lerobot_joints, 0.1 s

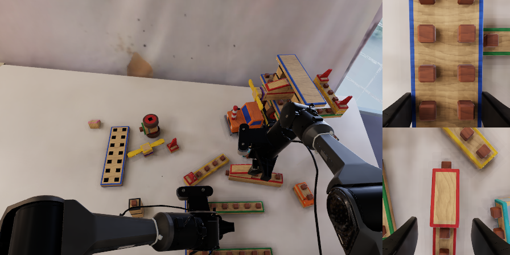R joints 14 117 -86 18 64 -86, 386 -162 91, -1 26 -97, 100 -2 -2, 49. L joints -68 112 -71 23 51 -91, 201 -25 54, 30 6 -95, 15 -99 -1, 63. Camera 2 -36 733, 60 8 -79, 13 -99 0
{"right_j1.pos": 13.7, "right_j2.pos": 116.9, "right_j3.pos": -86.4, "right_j4.pos": 18.1, "right_j5.pos": 63.9, "right_j6.pos": -85.8, "right_grip.pos": 49, "left_j1.pos": -68.3, "left_j2.pos": 111.8, "left_j3.pos": -71.1, "left_j4.pos": 22.6, "left_j5.pos": 51.0, "left_j6.pos": -91.0, "left_grip.pos": 63}

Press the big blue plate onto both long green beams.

{"right_j1.pos": 13.7, "right_j2.pos": 116.9, "right_j3.pos": -86.4, "right_j4.pos": 18.1, "right_j5.pos": 63.9, "right_j6.pos": -85.8, "right_grip.pos": 50, "left_j1.pos": -67.9, "left_j2.pos": 111.9, "left_j3.pos": -70.8, "left_j4.pos": 22.0, "left_j5.pos": 50.3, "left_j6.pos": -90.9, "left_grip.pos": 22}
